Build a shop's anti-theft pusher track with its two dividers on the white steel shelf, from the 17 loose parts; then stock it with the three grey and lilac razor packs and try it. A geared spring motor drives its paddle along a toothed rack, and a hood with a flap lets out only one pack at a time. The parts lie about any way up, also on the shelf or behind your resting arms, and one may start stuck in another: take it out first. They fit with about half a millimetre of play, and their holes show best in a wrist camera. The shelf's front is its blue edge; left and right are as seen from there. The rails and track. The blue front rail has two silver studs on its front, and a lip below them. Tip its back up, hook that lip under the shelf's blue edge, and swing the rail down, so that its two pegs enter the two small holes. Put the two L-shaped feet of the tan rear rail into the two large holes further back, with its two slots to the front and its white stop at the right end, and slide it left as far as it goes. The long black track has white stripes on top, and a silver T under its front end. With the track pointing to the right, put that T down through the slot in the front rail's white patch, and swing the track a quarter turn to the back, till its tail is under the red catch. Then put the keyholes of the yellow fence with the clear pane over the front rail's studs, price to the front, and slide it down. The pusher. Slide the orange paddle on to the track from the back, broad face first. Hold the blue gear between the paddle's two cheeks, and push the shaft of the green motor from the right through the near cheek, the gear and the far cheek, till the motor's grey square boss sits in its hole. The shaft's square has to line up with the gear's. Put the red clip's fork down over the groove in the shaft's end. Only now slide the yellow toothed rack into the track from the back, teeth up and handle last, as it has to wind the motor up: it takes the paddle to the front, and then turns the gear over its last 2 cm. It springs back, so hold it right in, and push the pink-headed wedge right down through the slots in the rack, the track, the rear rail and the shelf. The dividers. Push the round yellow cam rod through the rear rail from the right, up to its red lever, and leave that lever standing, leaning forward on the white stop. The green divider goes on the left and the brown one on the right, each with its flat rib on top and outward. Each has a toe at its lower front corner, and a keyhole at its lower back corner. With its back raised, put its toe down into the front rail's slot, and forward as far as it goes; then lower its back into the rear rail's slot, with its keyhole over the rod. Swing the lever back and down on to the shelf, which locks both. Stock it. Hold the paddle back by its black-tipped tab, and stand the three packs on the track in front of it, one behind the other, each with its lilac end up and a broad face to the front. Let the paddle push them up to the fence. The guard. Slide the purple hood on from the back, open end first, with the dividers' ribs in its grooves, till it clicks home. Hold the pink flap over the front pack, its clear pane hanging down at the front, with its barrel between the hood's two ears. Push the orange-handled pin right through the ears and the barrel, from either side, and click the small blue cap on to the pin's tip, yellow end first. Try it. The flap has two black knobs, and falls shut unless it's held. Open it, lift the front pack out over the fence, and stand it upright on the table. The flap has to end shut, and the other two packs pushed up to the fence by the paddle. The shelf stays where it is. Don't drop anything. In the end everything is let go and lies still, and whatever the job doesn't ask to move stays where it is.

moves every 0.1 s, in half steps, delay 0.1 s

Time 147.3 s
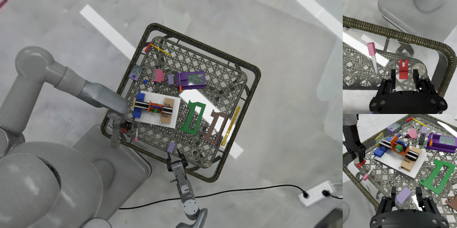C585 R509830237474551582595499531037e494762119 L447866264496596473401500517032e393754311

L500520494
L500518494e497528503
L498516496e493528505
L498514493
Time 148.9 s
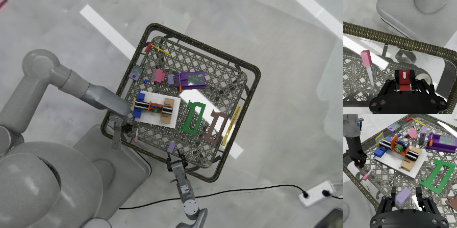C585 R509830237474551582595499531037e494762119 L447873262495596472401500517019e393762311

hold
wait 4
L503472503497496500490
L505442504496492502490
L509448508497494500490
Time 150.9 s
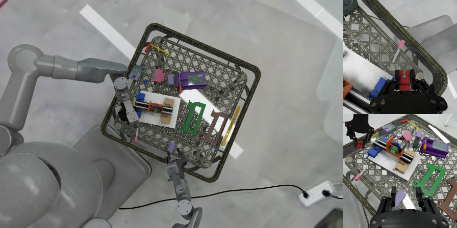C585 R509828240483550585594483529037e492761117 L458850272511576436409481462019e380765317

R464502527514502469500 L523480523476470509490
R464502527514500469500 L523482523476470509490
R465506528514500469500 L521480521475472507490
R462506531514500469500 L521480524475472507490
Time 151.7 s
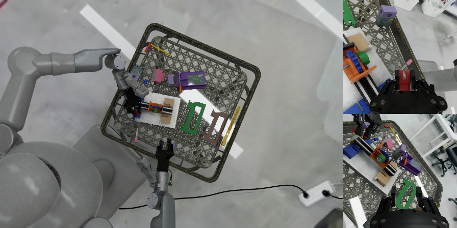C585 R499828252510533594571432516037e496766122 L468841281534552422437451440019e375772317

R461508535515500471500 L520480523474472509490
R460508534515500471500 L523480523472472508490
R464512532512502471500 L523484525473474506490
R465510534512502471500 L521484524475474507490
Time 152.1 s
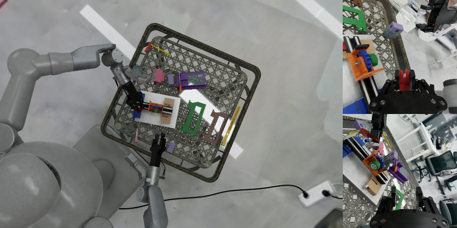C585 R494828258518521596555417508037e499774128 L471837285545541421450438440019e373776317

R466510536512502471500 L521482524473474506490
R466510536512502471500 L521482524473474506490
R464510538514500469500 L521486524473474506490
R467510538512500468500 L523482523472474505490
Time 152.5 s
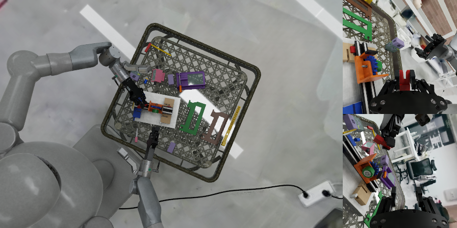C585 R489829265523507597533406499037e500786137 L476833289558528424464424445019e371780317

R469510539512502468500e488564548 L521484524472474505490
R469508542514502469500e484564549 L521484524472474505490
R471508546514502469500 L520482523470474503490
R471506549514502469500 L521482521470476503490
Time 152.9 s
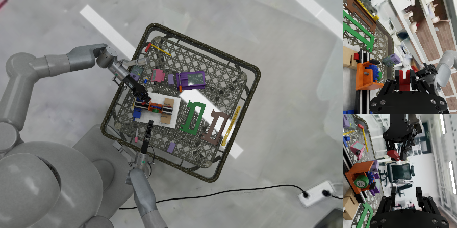C585 R484830274525492597509401489037e499797147 L481830294572515432477413456019e368784316

R475504550511500475500 L518486519476480503490
R482500545507500482500 L514490515482484500490
R490496539506500487500 L509490511484488500490e487520494
R491496532506500490500 L508494509489490501490
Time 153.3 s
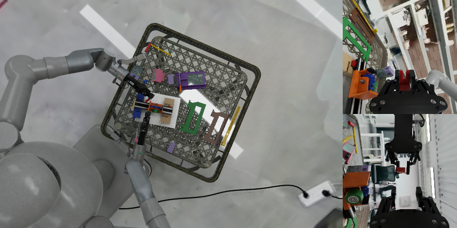C585 R481830283524481595491402482037e497805158 L485827298581506441484406469019e365787315

R493498520504500493500 L506492505493494499490
R494496516 L506494505493494499490
R498496514 L509492508490492499490
R500496516 L508492509490490499490
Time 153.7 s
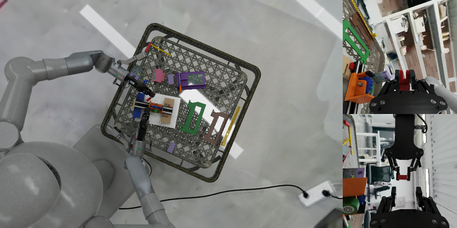C585 R481829287523478595487403481037e496806162 L486826300583502445486404474019e363789314

R500496516 L508492509490490499490
R500496516 L506492508490492499490
R501496517 L508494507490492499490
R499498513 L506494505496496499490
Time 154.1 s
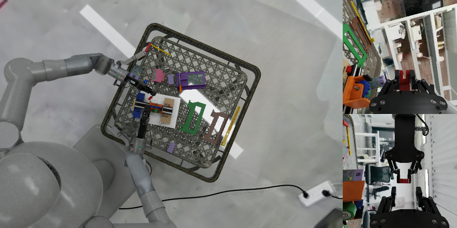C585 R481829290523478595487403481037e496806164 L488825301587499450487403480019e362791314

R498500506
L500496503
L503494503
L503496503
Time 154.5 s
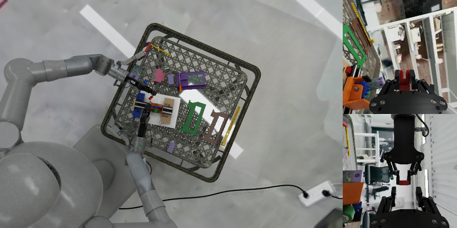C585 R481828290523478595487403481037e496806164 L488825301587499450487403480019e362791314

L502496501
L502494501
L502494501
L502494501
L502494501
L502494501
L503496503
L503496503
L503494503
L502494501
L502494501
L502494501
L502494501
L502494501
L503496503
L503496503
L502496501
L502496501
L502496501
L502496501
L502496501
R502500515502506501500 L502496501
R505500528503510500500 L502496501
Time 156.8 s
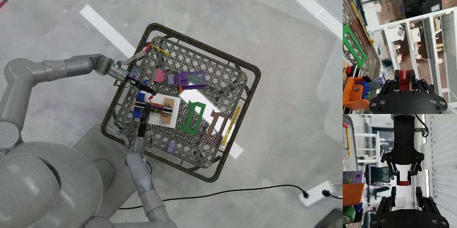C585 R481829291524478595488403481037e496807165 L488825301587499450487403480019e362791314

R500496524503508500500 L502496501
R503496518
R507496517
R508496515
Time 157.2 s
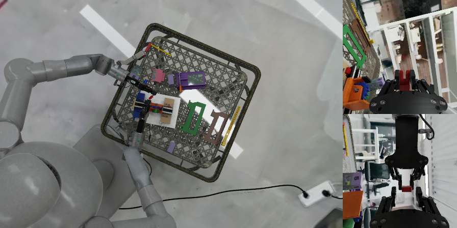C585 R482829296528477593487403480037e494809170 L488824301587498451487403480019e362791314

R507494514
R505494515
R507494517
R506494511
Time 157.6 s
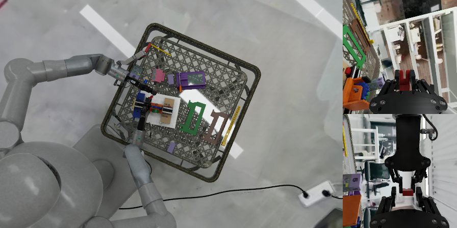C585 R482828298528477593487403480037e494809171 L488824301587498451487403480019e362791314

R505494510
R505496510
R503496505500500500464
R503496503500500500464
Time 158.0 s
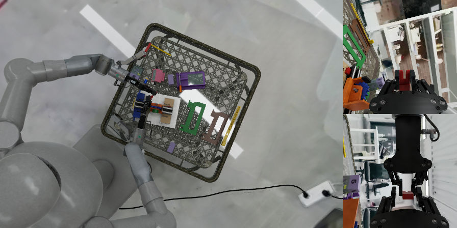C585 R483828299528477593487403480031e494809172 L488824301587498451487403480019e362791314

R502498501500500500476
R502500501500500500482
R503500500500500500482
R503500500500500500482
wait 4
L500500500500500500514
L500500500500500500512
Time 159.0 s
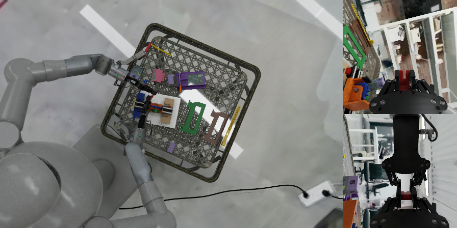C585 R483827300527477593487403479019e494809173 L488824302587498451487403480020e362791314

L500500500500500500510
L500504500
L500504500
hold
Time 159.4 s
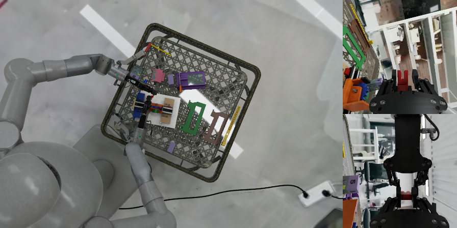C585 R483827300527477593487403480019e494809172 L488824302587498451487403481029e362791314

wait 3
L492502503
L485502508
R501500498495506512490 L474502515
R502498494490512526490 L466502518
R501496493491512535490 L459504523
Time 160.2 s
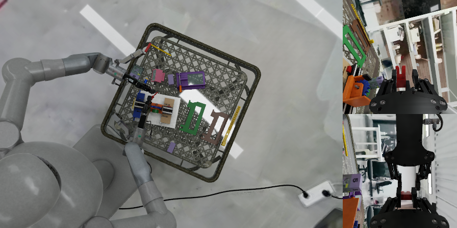C585 R484828299532481593492402483019e494809172 L485824303587498451487403480029e360790314

R502498494491512535490 L455504524
R504500495491512535490 L447500518514502499500e452492500
R501500498491512535490 L441496512530504499500e442482503
R498500499492512533490 L445490511535502496500
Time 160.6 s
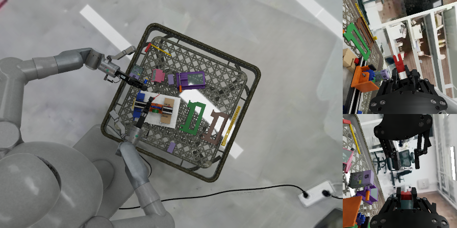C585 R486829298544500590518402491019e492811171 L474824307586503449486406470029e351787315

R498498499492510533490 L451494508536504495500
R500500500491510535490 L454498505536504495500
R502498501491512535490 L455500503536504495500
R499500502491512535490 L453502502538506496500
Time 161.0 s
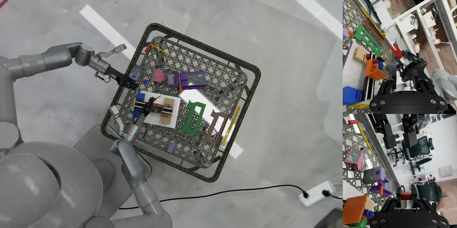C585 R487830298549515586537407495019e490813172 L465824308585513448482416449029e343783315

R500500500492512533490 L455502503538506496500
R500500500492512533490 L456500502535504496500
R500502500491512535490 L456502502535504496500
R499500502491512535490 L456504502536504495500
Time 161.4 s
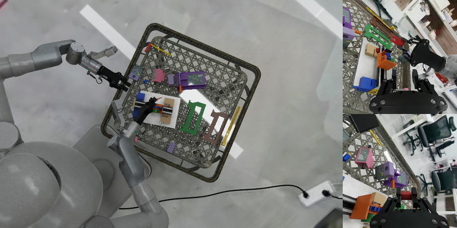C585 R488831297550536579560420497019e487815175 L456825308583526450476436427029e333777314

R500500500492512533490 L456504502536504495500
R499500502492512533490 L456504499537506498500
R504498501491514532490 L457504500537506498500
R513496501488516532490e557430544 L457504500536504495500
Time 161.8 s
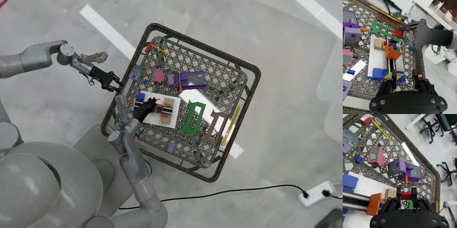C585 R486833297545551573577436497019e489812180 L447826308582537456471459413029e324773311

R517496499485516535490e544442538 L457506500536504495500
R517496502487516536490e529456531 L456506499535504496500
R517492504491516532490 L459504499535504496500
R512496505492514530490 L459504499535506496500
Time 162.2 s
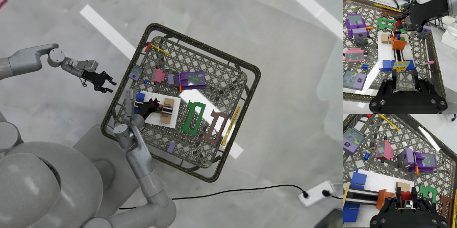C585 R489834296538569562590457493019e495804186 L439828308582545464467485407029e316769306

R505502504491512532490e510480516 L459504499535506496500
R507498504496508517490e515474510 L474502499521502497500
R509496505496508517490 L489502498
R504506498492510527490 L497502497
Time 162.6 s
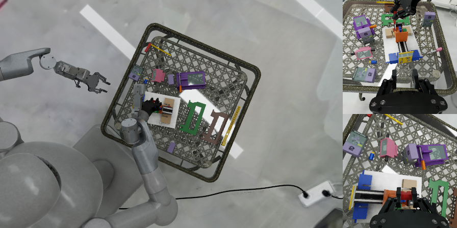C585 R489835296528578556596474489019e497800189 L434828308582548470465501406029e311766303

R509506502491514532490e514474512 L497504497
R506508502491512532490e521462513 L497502497
R514508502493510520490 L497502497
R510514501495508514490 L497502497
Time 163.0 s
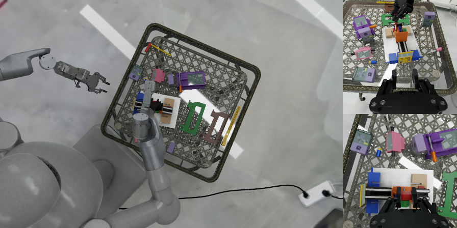C585 R490837296515586549598493482019e499796190 L434828308582548470465501406029e311766302

R500516500497506513490e513476501
R499514502497504513490e518466500
R508506499
R506506500
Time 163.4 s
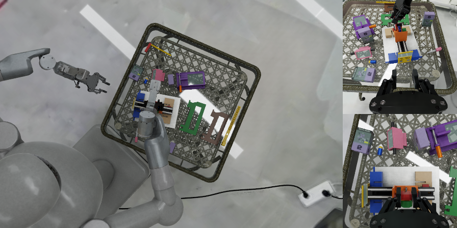C585 R490840296510588547598500480019e501793190 L434828308582549470465501406029e311766302

R497510500
R500512500e515470498
R501510498e520462499
R510500498
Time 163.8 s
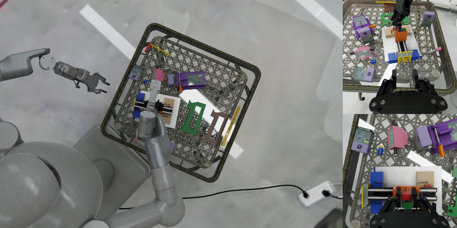C585 R489842296509588547598501480019e502790190 L434828308582549470465501406029e311766302

hold
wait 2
R498502499
R498506496496500502490
R498508496
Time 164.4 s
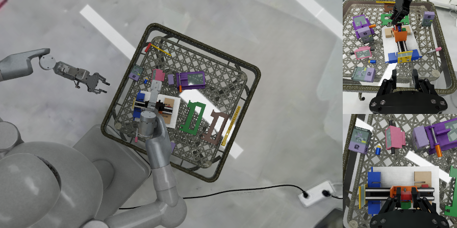C585 R490842296509588546598501479019e504787190 L434828308582549470465501406029e311766302

R498506499e509476502
R497506500e510472501
R506504500
R503506500
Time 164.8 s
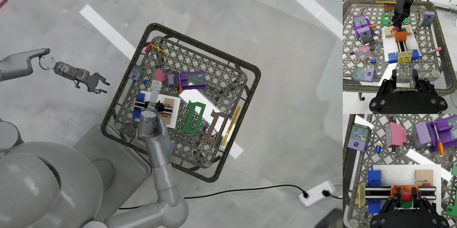C585 R489844296509589545598501480019e505784190 L434828308582549470465501406029e311766302

R503506500
R503508500e506486500
R501510498e506484500
R504506498
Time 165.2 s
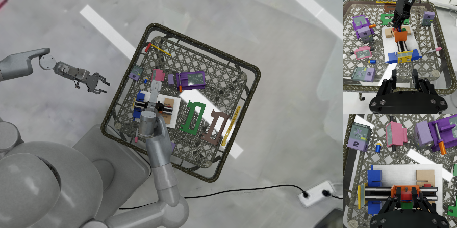C585 R489845296509589545598500480019e505783190 L434828308582549470465501406029e311766302

R502506501
R502506501
R502506501
R500508500e503490500
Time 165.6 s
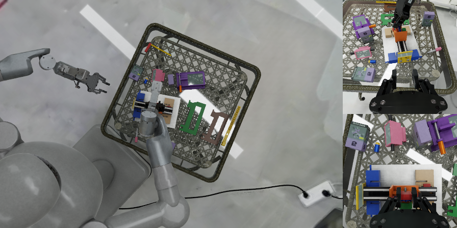C585 R490846296509589545598501479019e505782191 L434828308582549470465501406029e311766302

R500510500e504488501
R503508500
R500508500
R500508500
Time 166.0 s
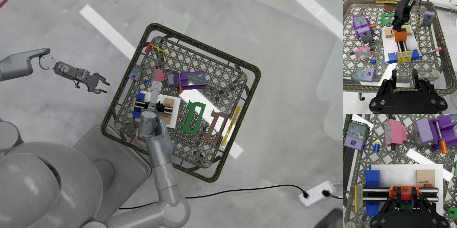C585 R489847296509589545598501480019e506781191 L434828308582549470465501406029e311766302

R500510500
R500512500
R500512500
R500510500
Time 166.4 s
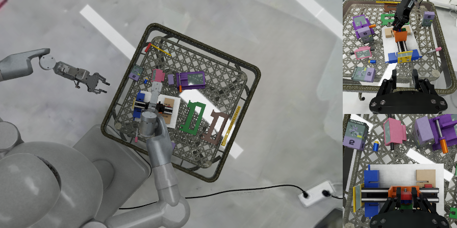C585 R490849295509589545598501479019e506782191 L434828308582549470465501406029e311766302

R499510502
R499508502
R499504502e502492501
Re502492501
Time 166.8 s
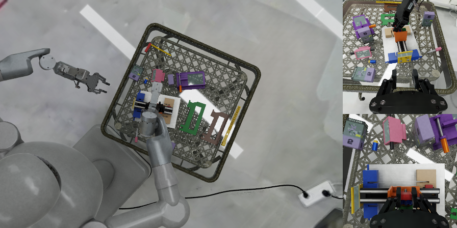C585 R490850296509589545598501479019e505782191 L434828308582549470465501406029e311766302

hold
hold
hold
R498502499500500500514
R498502499500500500510
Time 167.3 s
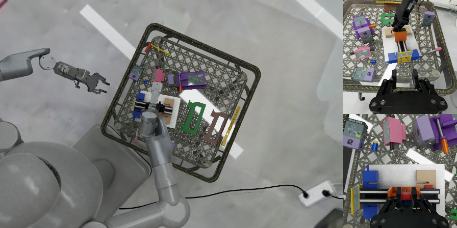C585 R490850296509589545598500479020e506781191 L434828308582549470465501406029e311766302

R498502499500500500508
hold
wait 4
R500488494
R498478490
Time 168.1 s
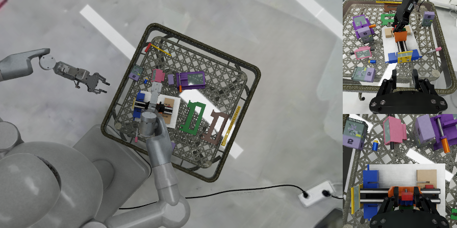C585 R489851295509589545598500479028e506781191 L434828308582549470465501406029e311766302

R497456482
R495440475
R494442476517498496493
R489454482532496494493
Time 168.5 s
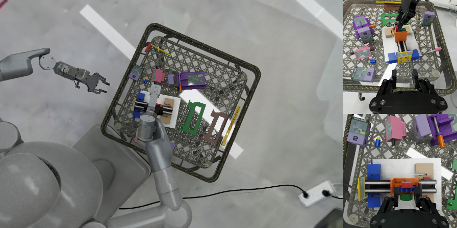C585 R488840291510586549598500480026e508779184 L434828308582549470465501406029e311766302

R487478478536492495495
R484490478535488496500
R486498477532486494500
R486502477532482494500
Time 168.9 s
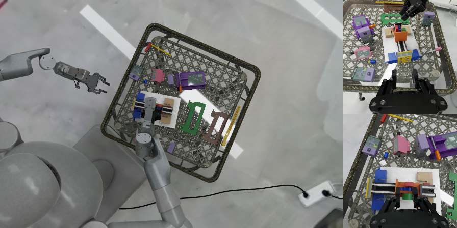C585 R486836288509569571599500488022e509781169 L434828308582549470465501406029e311766302

R484506478529480494500
R490508478528480492500
R487508481526478491500
R489510480525476490500
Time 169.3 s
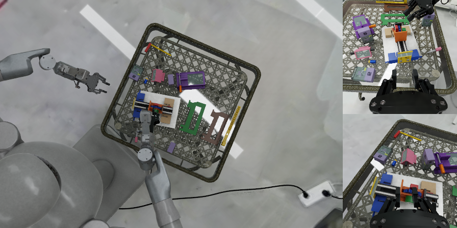C585 R482835286500551586600495503022e508781157 L434828308582549470465501406029e311766302

R489510482525474490500
R495512482522474490500e489508467
R496512483520474489500e491510474
R498510485519474487500
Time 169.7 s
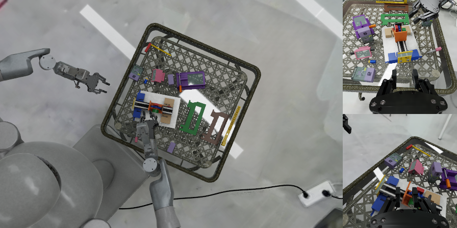C585 R479836283486537592597487519022e507782151 L434828308582549470465501406029e311766302

R496510486517472486500
R496510486517470486500
R496512486516470485500
R495512488516470485500
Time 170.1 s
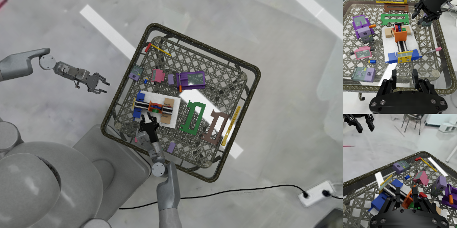C585 R477836280467524591588472539022e507783150 L434828308582549470465501406029e311766302

R491510489514470483500
R492512491513470482500
R495506496506482490500
R500506497508482488500
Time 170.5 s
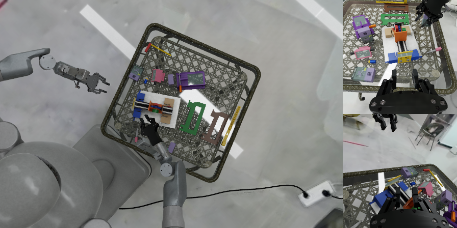C585 R476838278453520586576460551022e507784152 L434828308582549470465501406029e311766302

R491506492512472484500
R498506496506482490500
R498504499505480488500
R492506493507472482500
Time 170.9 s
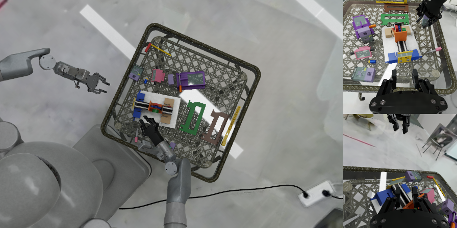C585 R474839276442520579565452559022e507785155 L434828308582549470465501406029e311766302

R498504499506482487500e498510517
R502502501502494494500e497508503
hold
hold
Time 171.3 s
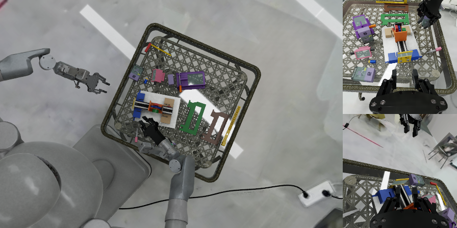C585 R473839275436521574556446563022e507786159 L434828308582549470465501406029e311766302

hold
R497504497502486491500
R492508491507474482500
R494506495508470478500
R494506495508468478500
